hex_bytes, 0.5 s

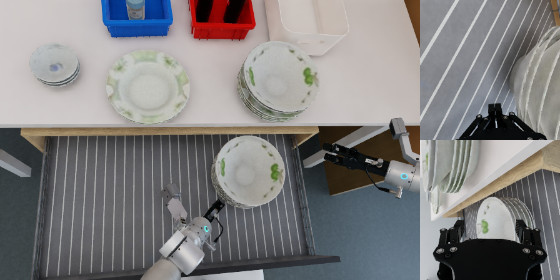R 428 691 225, -76 51 42, 53 85 -7, 71. L 183 903 117, 47 72 50, 49 -69 53, 1. Camera 728, 16 93 32, 99 -17 0

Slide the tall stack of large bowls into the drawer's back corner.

85E7C47B58038027D600080188588A800800800FB9
